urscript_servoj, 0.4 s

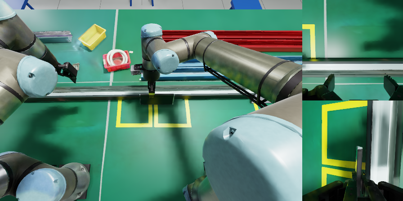R joints 109 -72 105 -103 -84 108, 383 -24 78, -35 0 -94, 94 1 -35, 9. L joints 70 -107 120 -103 -91 -19, 383 332 222, 0 0 -100, 0 100 0, 87. Camera 77 -9 754, 38 -2 -93, -2 -100 1
servoj([1.9022, -1.2651, 1.8329, -1.8037, -1.4640, 1.8879]) # right
rq_move(229) # right
servoj([1.2260, -1.8664, 2.0860, -1.8038, -1.5830, -0.3352]) # left
rq_move(2) # left

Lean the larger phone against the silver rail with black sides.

servoj([1.9022, -1.2630, 1.8356, -1.8078, -1.4642, 1.8880]) # right
rq_move(242) # right
rq_move(0) # left
